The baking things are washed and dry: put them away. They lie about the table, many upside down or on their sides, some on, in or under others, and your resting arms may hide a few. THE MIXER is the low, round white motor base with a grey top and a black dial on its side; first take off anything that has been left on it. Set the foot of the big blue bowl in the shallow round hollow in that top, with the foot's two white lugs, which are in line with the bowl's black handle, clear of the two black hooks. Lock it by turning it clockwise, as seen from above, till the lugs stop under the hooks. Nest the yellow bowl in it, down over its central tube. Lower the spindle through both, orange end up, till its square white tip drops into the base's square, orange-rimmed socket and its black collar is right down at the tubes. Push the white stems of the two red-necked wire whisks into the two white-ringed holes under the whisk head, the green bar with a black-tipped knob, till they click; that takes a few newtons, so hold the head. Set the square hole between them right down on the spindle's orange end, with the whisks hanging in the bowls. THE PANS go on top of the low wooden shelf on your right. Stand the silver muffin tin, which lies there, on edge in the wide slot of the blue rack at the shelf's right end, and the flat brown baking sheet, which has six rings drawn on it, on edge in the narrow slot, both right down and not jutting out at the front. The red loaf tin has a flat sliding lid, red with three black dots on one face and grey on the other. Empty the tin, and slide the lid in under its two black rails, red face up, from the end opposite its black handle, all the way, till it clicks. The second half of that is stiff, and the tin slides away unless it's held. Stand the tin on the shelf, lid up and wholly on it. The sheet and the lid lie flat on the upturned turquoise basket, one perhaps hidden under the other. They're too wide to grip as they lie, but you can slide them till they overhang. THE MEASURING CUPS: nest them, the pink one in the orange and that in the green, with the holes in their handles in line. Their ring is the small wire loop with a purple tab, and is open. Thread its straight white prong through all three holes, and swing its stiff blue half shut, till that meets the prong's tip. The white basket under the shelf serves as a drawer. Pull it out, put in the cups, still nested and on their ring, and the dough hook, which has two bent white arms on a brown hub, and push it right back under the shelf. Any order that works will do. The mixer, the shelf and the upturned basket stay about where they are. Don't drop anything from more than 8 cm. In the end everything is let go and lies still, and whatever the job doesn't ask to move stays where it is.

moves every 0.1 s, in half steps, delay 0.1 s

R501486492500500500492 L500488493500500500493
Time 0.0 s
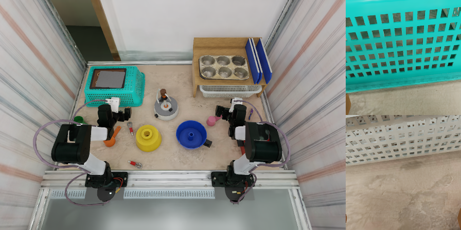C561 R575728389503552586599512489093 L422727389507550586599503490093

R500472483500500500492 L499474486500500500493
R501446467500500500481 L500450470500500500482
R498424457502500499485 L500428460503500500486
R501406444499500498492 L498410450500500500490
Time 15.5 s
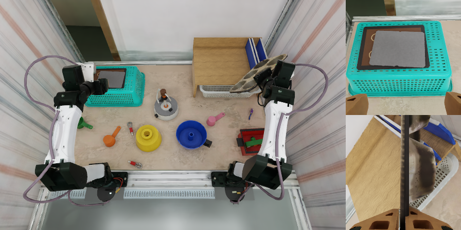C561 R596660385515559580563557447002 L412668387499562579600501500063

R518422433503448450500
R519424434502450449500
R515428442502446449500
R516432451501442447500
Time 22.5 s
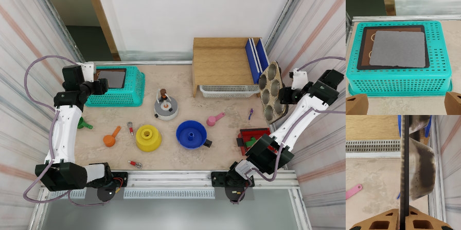C561 R614666368496576565600506499002 L412668387499562579600501500063

hold
R501496492
R502490486
R503488480
R501490482
R508482487501502494500
R517472493505504489500
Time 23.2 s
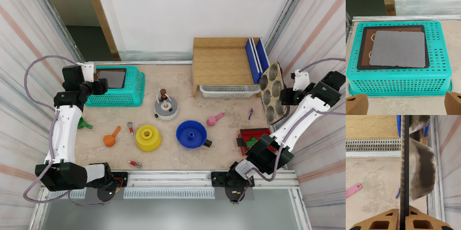C561 R615666367496575566600506500002 L412668387499562579600501500063

R514472495506504491500
R512472493506504491500
R508472497506502491500
R506474498506502491500
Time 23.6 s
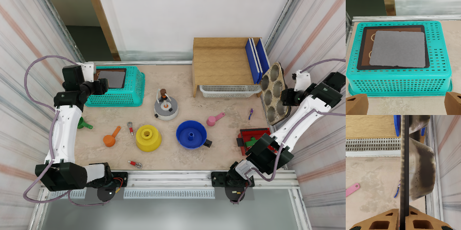C561 R616666366497575566600505499002 L412668387499562579600501500063

R506472498506502491500
R506474498506502491500
R506474498506502491500
R506478498504500492500
R503484498502500493500
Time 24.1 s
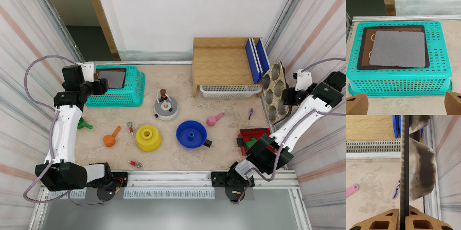C561 R617664366498574567600504498002 L412668387499562579600501500063

R500490497
R499498496
R498498497
R498498497
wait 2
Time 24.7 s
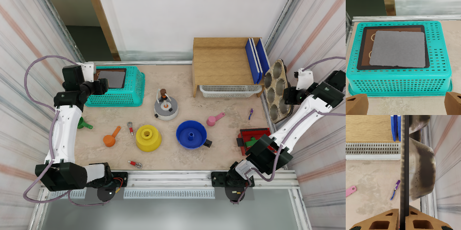C561 R617662366500574568600502498002 L412668387499562579600501500063

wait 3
R499502506
R499502513
R501502514
R501502522
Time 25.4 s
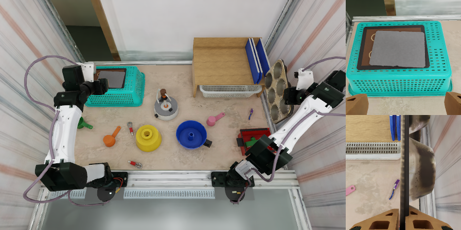C561 R617662366501574567600501498002 L412668387499562579600501500063

R502502526
R506502528
R510506530
R511508532
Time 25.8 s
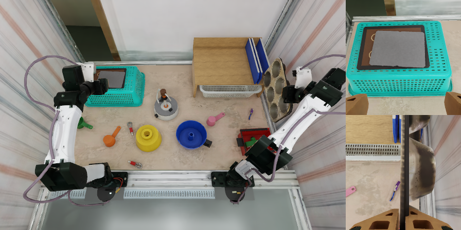C561 R616661368501573568600499499002 L412668387499562579600501500063

R512514533499504506500
R513514535498504507500
R514514537499504506500
R515514534498504504500
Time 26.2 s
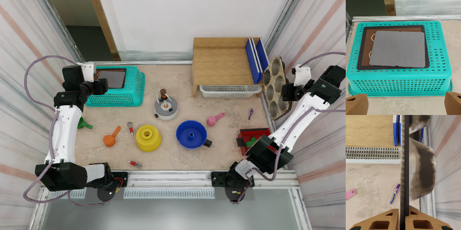C561 R616661370501573568600499499002 L412668387499562579600501500063

R513514535498504504500
R513514535498504504500
R514512537
R513514535
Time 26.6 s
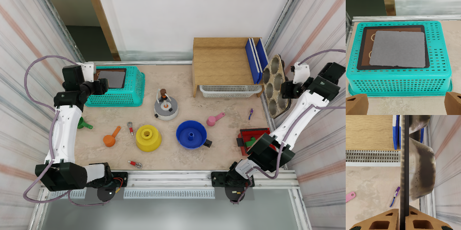C561 R615661373501574568600499499002 L412668387499562579600501500063

R514514537
R513514535
R514512537
R514512537
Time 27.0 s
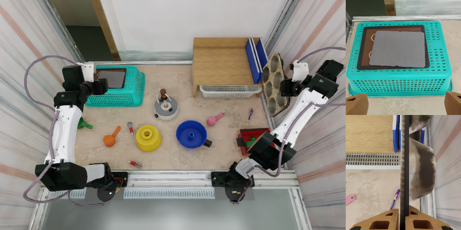C561 R615661375501574568600499499002 L412668387499562579600501500063

R514512537
R513514538
R513514538
R513514538
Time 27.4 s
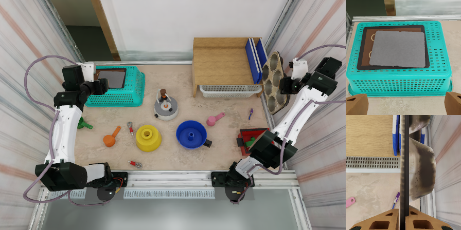C561 R615661378501574567600499499002 L412668387499562579600501500063

R513514538
R514514539
R514514537
R514514539
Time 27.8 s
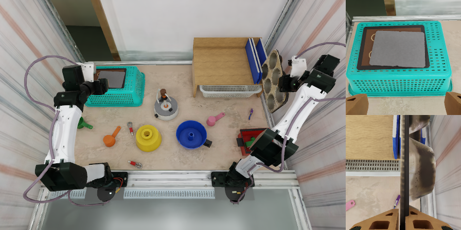C561 R615661380501574567600500499002 L412668387499562579600501500063

R513514538
R513514538
R514514532
R513514528
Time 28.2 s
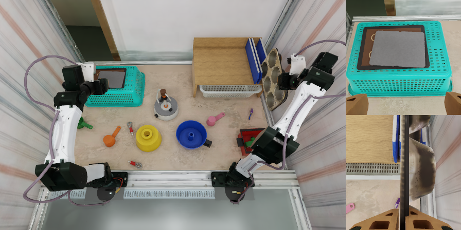C561 R615661383501574567600500499002 L412668387499562579600501500063

R513514525
R512514523
R512514523
R514514522
R513512521
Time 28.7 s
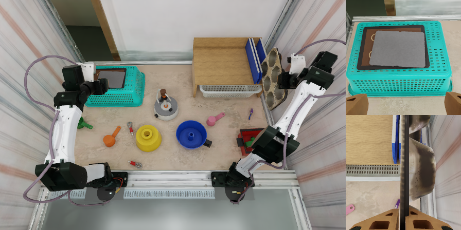C561 R616661384501574567600500499002 L412668387499562579600501500063

R508508511
R504500505
R500496500
hold
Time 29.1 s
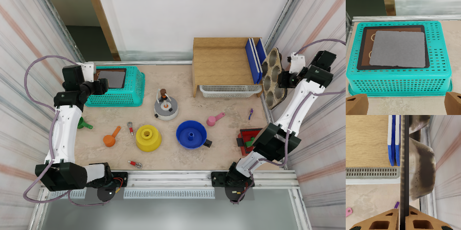C561 R617663386501574567600501497002 L412668387499562579600501500063

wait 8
R495498516
R493498535
R495500554
R501512566495500504500
R510522567491502504500
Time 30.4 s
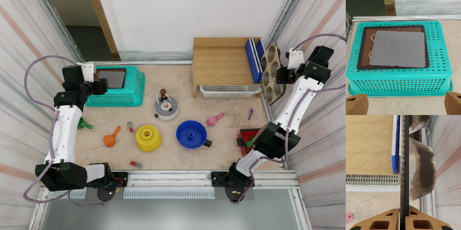C561 R616660393501573569600499500002 L412668387499562579600501500063

R508524566491504504500
R502526553486504505500
R500528540485504506500
R500528530485504506500
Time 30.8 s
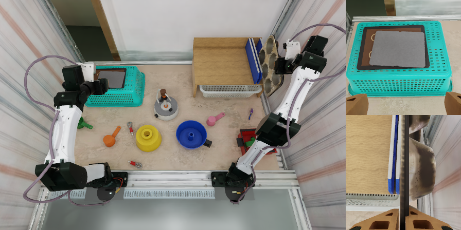C561 R617660404501572569600498500002 L412668387499562579600501500063

R500536520485506506500
R499540513483506507500
R499540508485504506500
R500536510486504505500
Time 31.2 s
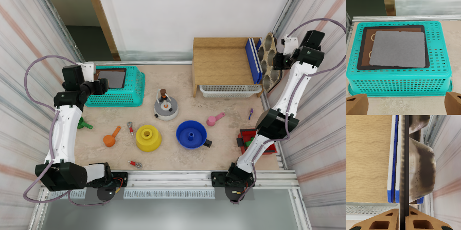C561 R617660409501573568600498500002 L412668387499562579600501500063

R502540506486504505500
R502540506489504505500
R501542504489504505500
R502540503489504505500
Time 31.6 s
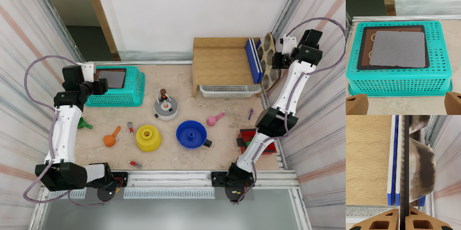C561 R616662411501574568600499500002 L412668387499562579600501500063

R502538503491502504500
R502534503491502504500
R504534502490502503500
R504534502491502504500
R502534503492502503500
R502532503492502503500
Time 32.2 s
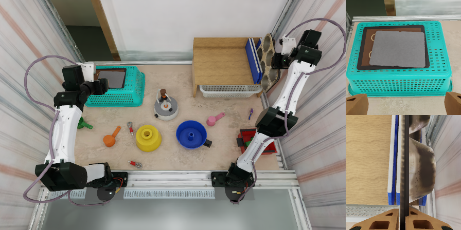C561 R616663411501575566600500499002 L412668387499562579600501500063

R502524503494502502500
R502506503
hold
hold
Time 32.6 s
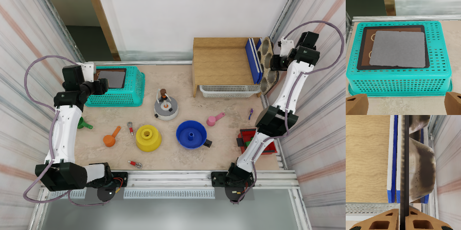C561 R616666411500577564600501499002 L412668387499562579600501500063

R501500502500500500528
R501500502500500500528
R502502499497500500519
R497508492
R496512491494500502500
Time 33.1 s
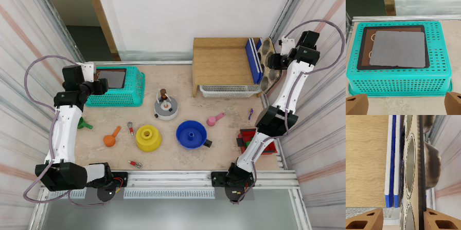C561 R617664412502574567600499498029 L412668387499562579600501500063

R495516489492500503500
R499502478498500504500
R504486468505500504500
R506468458512500503500
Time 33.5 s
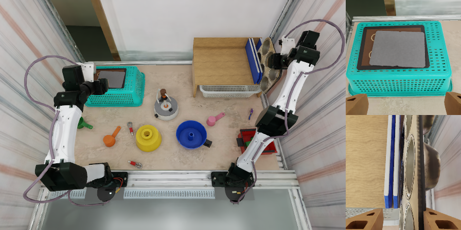C561 R617666412501575566600500498029 L412668387499562579600501500063

R504446448522500503500
R505440429532500504500
R501436417542502504500
R497436425544500503500
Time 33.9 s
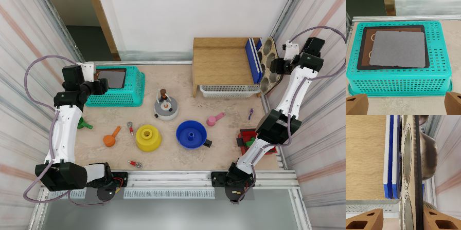C561 R619665404500572570600503496029 L412668387499562579600501500063

R496444431551500502500
R496458436557500503500
R495470449548500502500
R498480470549500499500
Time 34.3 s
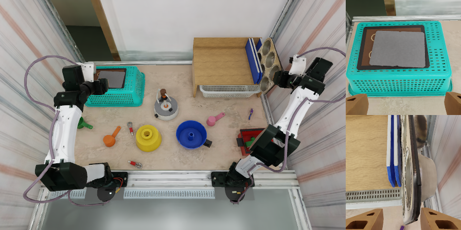C561 R619666390500560580599510493029 L412668387499562579600501500063

R498494487552498497500
R497514485546498499500
R502510486545498497500
R505488494544498493500
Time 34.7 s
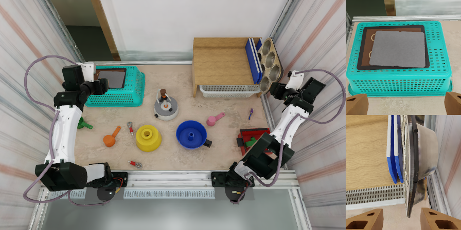C561 R618675386500548588598516492029 L412668387499562579600501500063

R501478494540498490500
R498472494537498490500
R499470491533498491500
R499472491528498492500
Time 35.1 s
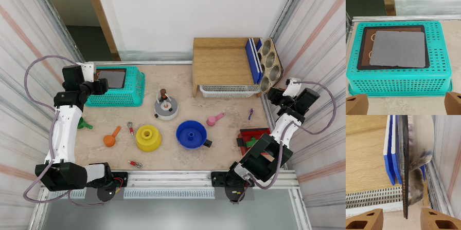C561 R618681385500536593598518493029 L412668387499562579600501500063

R499472491524498492500
R497474490521498492500
R496478488520498493500
R498480487517498493500
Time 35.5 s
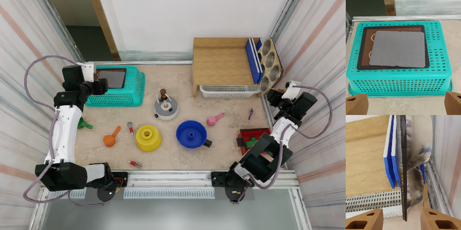C561 R619682385500531595598518494029 L412668387499562579600501500063

R496480488517498493500
R497476490515498494500
R497476490512498493500
R497474490512500493500
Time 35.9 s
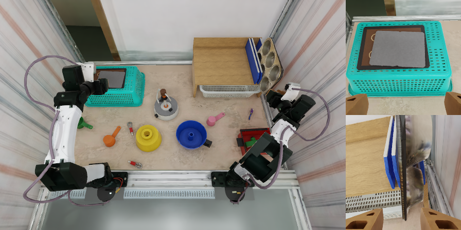C561 R618682385500528596598518495029 L412668387499562579600501500063

R497478490510500493500
R496480488508500494500
R497478490508500494500
R497480490508498494500
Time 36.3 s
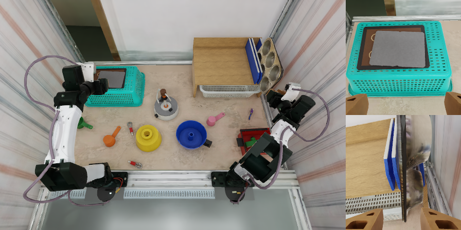C561 R619681384501526597598517495029 L412668387499562579600501500063

R498486494506498495500
R498494497
hold
hold
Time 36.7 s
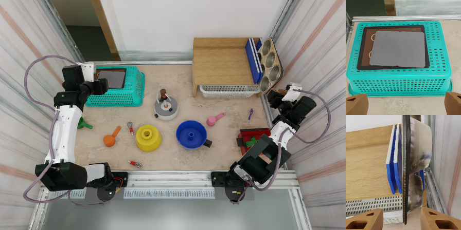C561 R618680384501523597599515496029 L412668387499562579600501500063

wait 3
R501508524506500501500
R502514543510500500500
R505516544508502501500
R508522548505504504500
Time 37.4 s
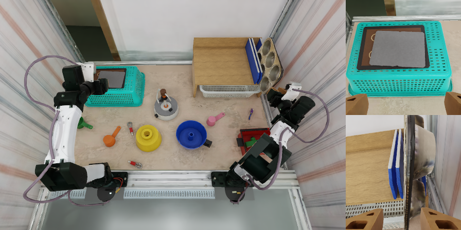C561 R617680387499519598599515498029 L412668387499562579600501500063

R513518545504506502500
R513516545503506500500
R514514537503506500500
R515508534502506499500
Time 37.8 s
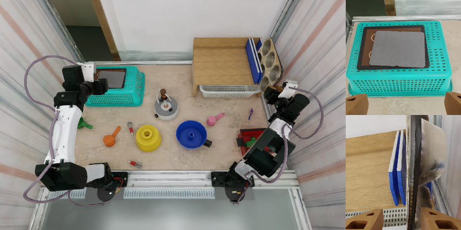C561 R617682392498517598599516499029 L412668387499562579600501500063

R516502533502506499500
R515504534
R514500537
R514496537500506497500
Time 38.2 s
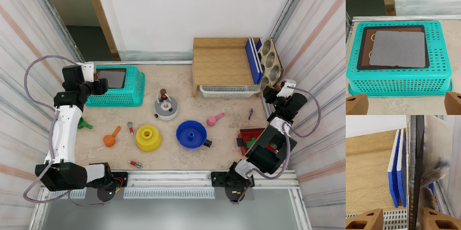C561 R617683394498517598599517499029 L412668387499562579600501500063

R516494535502506496500
R516496528500506497500
R517496523502506499500
R515496521502504499472
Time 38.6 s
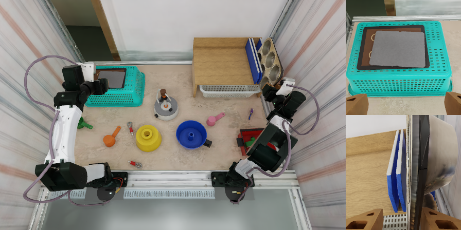C561 R617683396498517599599517499029 L412668387499562579600501500063

R515496521502504499472
R513498521500504497490
R507498520
R507498520
